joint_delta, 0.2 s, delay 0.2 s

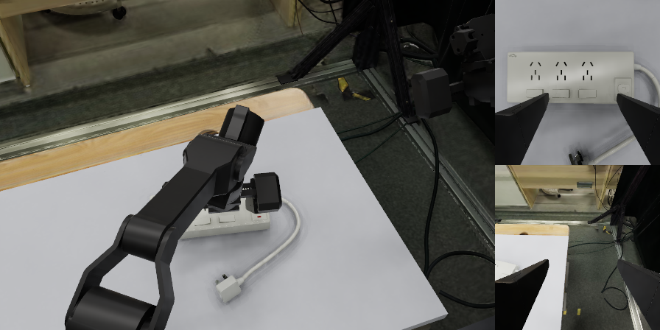R joints 0 69 74 -45 0 -1, 347 -309 280, 76 0 -64, 1 -100 2, 86. L joints -39 116 91 -47 -10 -25, 375 48 72, 35 -5 -93, -21 -98 -2, 86. Camera -100 167 803, 59 -21 -78, -33 -94 0

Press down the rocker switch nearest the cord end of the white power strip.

L503499500502502500501
